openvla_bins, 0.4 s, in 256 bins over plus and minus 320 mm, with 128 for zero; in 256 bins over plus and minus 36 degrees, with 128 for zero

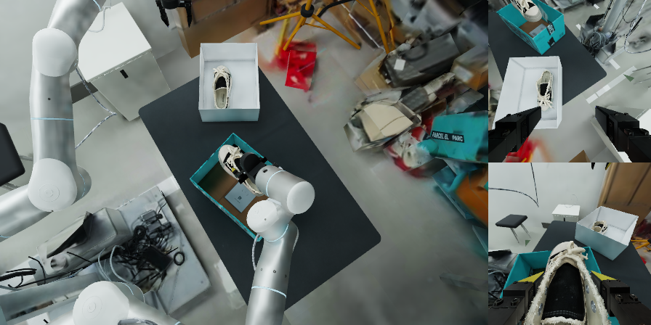R -10 6 1080, -47 -26 85, 73 -65 21, 69. L -273 -578 1124, -1 52 85, -100 -1 -1, 84. Camera 1309, 0 -26 -96

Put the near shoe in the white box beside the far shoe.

123 108 107 130 129 139 84 128 128 128 128 128 128 253
